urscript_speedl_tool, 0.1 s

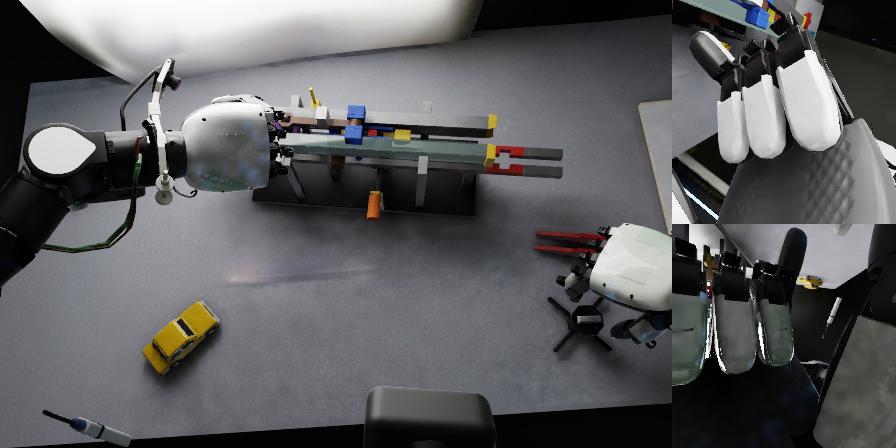R 257 781 107, -52 65 -55, 72 -1 -69, 50, tips 47 111 71, 50 37 77, 23 76 8, 36 74 -7, 49 74 -22. L -177 641 299, 5 99 11, 100 -6 2, 26, tips 27 -105 64, 26 -54 66, 13 -81 2, 28 -79 -10, 44 -78 -23. Camera 852, -10 95 29, 99 11 0

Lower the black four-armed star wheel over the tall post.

speedl(in_tool([0.029, 0.004, 0.040, 0.00, 0.00, 0.00]), a=5) # right
rq_move(102) # right
set_thumb([0.000, 0.000, 0.000]) # right
set_index([0.000, 0.000, 0.000]) # right
set_middle([0.000, 0.000, 0.000]) # right
set_ring([0.000, 0.000, 0.000]) # right
set_little([0.000, 0.000, 0.000]) # right
speedl(in_tool([0.000, 0.000, 0.000, 0.00, 0.00, 0.00]), a=5) # left
rq_move(172) # left
set_thumb([0.000, 0.000, 0.000]) # left
set_index([0.000, 0.000, 0.000]) # left
set_middle([0.000, 0.000, 0.000]) # left
set_ring([0.000, 0.000, 0.000]) # left
set_little([0.000, 0.000, 0.000]) # left
